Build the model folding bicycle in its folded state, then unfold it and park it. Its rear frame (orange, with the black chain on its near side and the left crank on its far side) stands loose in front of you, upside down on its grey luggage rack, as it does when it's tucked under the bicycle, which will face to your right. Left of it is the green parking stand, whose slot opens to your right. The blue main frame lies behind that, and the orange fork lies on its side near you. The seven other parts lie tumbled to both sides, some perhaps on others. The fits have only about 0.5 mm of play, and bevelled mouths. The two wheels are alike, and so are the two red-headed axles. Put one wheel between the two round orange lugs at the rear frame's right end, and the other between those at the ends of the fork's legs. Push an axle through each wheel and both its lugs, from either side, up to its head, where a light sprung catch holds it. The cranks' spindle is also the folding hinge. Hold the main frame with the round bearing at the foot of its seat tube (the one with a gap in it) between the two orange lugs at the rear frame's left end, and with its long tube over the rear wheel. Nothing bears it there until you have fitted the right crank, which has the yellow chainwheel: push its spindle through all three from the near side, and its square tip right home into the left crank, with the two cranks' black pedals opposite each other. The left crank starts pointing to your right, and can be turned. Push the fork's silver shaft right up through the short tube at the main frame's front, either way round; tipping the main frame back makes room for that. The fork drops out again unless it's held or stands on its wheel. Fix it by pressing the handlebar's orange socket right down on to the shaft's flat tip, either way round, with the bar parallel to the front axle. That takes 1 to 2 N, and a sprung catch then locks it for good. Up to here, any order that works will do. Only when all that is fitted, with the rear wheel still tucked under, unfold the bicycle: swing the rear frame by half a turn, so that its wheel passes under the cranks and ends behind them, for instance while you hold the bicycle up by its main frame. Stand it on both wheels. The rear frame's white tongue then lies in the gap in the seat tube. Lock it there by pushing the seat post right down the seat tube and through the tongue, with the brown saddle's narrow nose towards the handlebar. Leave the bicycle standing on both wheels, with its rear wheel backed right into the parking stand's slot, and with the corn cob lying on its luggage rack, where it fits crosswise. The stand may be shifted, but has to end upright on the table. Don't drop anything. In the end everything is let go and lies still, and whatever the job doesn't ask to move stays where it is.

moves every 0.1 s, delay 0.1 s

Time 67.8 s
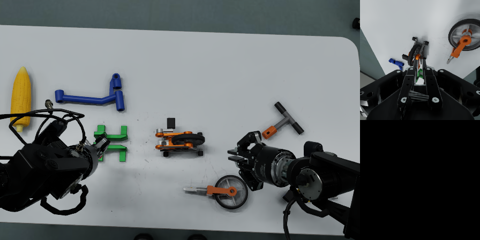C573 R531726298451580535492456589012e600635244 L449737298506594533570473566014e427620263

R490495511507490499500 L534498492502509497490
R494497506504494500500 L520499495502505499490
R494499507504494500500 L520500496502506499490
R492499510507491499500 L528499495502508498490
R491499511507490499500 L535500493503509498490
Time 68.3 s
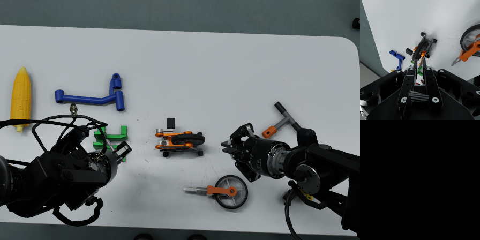C573 R527724302447577536478447582012e598635247 L463736295514592536577467555014e431620264

R494500506504494499500 L521501495502505499490
R495502506504494499494 L521503494501506499490e506507504
R492501509506491499494 L528503495502508499490e508509505
R491502511507490499500 L533504493502509498490
R494502506504494499500 L519503495501505499490
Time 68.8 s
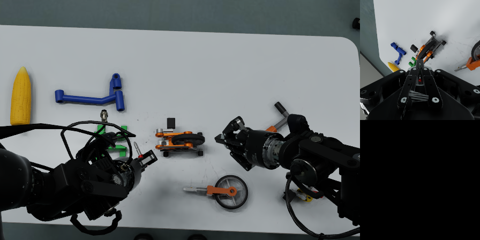C573 R523723307443574536465439571003e595636250 L478736292523590537582462542014e436623265

R495504506503494499500 L520505495502506499490
R492504509506491499500 L528506496504509498490
R491505511507490499500 L535508493503511498490
R494505505503494499500 L520506495501507500490e505512504
R494507506504493499496 L519509495503508499490e502517506
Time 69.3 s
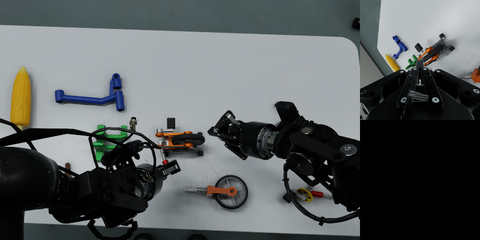C573 R519725312439571534455433559003e591639254 L492738289531587538586457528014e443628267

R491509509507488499500 L523514496504510497490
R492508509505490499500 L523514494503510497490
R492511509506489499500 L517518496504512498490
R490515511509485499500 L516523498506515497490e499530506
R490520510508484499500 L509517499503508498490e492525505
